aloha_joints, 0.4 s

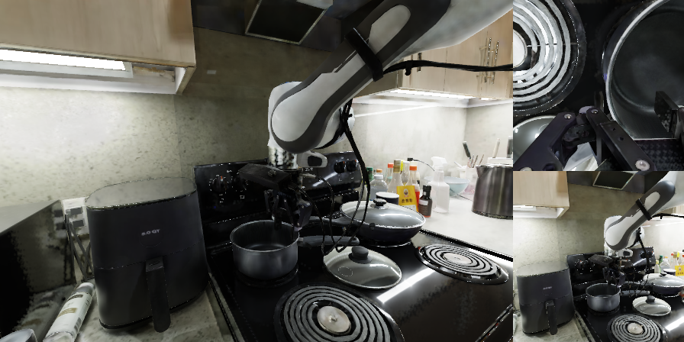R joints 0 15 7 -112 -5 132 98, 624 72 133, 8 -2 -100, 99 6 8, 53. Camera 253 411 365, 81 -56 -15, -58 -82 -5
[0.001, 0.263, 0.130, -1.953, -0.085, 2.302, 1.713, 0.61]

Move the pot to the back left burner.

[-0.001, 0.179, 0.136, -1.897, -0.039, 2.142, 1.677, 0.60]
